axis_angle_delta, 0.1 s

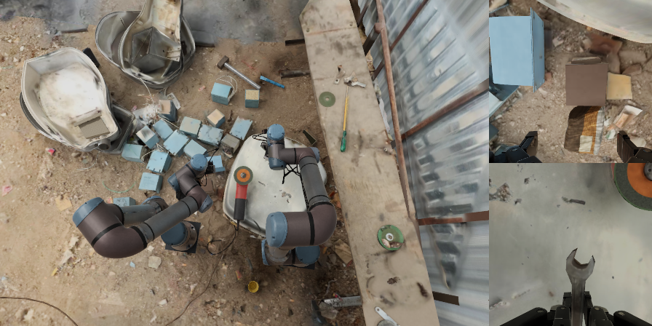R 483 -107 116, 4 -3 -100, 28 96 -2, 16. L 301 286 66, -3 21 -98, -96 -27 -3, 87. Camera -58 -27 1615, 30 4 -95, 13 -99 0

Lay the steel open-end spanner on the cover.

right position: -2.1 3.4 -8.7; rotation: -0.04 -0.32 0.95 1.5; gripper: 0.0
left position: 0.0 0.0 0.0; rotation: 0.88 -0.35 0.32 0.1; gripper: 8.8
